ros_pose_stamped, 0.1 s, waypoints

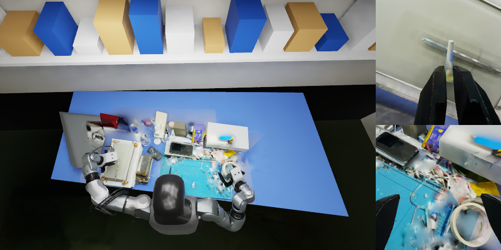R 177 -268 204, 73 37 -57, 41 -91 -5, 82. L 233 357 151, 8 -31 -95, -97 -25 0, 8. Camera 18 -40 1157, 41 -2 -91, -1 -100 2
right_pose: {position: {x: 0.1770, y: -0.2683, z: 0.2040}, orientation: {x: -0.869, y: -0.177, z: -0.447, w: 0.119}}
right_gripper: {position: 0.0818}
left_pose: {position: {x: 0.2325, y: 0.3569, z: 0.1512}, orientation: {x: 0.780, y: -0.604, z: 0.131, w: 0.100}}
left_gripper: {position: 0.0081}

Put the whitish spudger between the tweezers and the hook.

right_pose: {position: {x: 0.1770, y: -0.2682, z: 0.2040}, orientation: {x: -0.869, y: -0.178, z: -0.446, w: 0.119}}
left_pose: {position: {x: 0.2326, y: 0.3589, z: 0.1532}, orientation: {x: 0.781, y: -0.604, z: 0.129, w: 0.096}}
left_gripper: {position: 0.0000}
